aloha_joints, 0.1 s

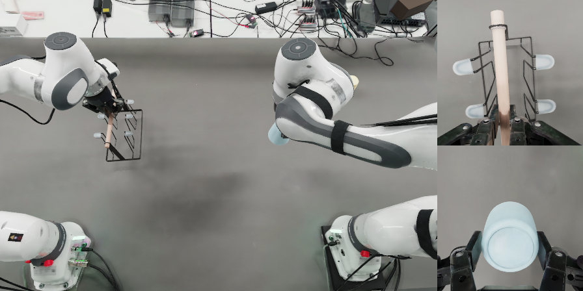R joints 14 -17 28 -135 1 113 131, 322 -245 281, -1 -16 -99, -100 0 1, 60. L joints -7 -12 -16 -143 -3 132 -22, 413 344 217, 2 2 -100, 2 -100 -2, 14. Camera -69 -8 1029, 40 -3 -92, -3 -100 2
[-0.129, -0.217, -0.279, -2.492, -0.044, 2.297, -0.384, 0.17, 0.236, -0.303, 0.494, -2.352, 0.012, 1.969, 2.294, 0.71]

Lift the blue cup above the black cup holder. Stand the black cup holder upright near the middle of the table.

[-0.159, -0.092, -0.332, -2.341, -0.040, 2.262, -0.477, 0.00, 0.236, -0.303, 0.493, -2.352, 0.012, 1.969, 2.294, 0.24]
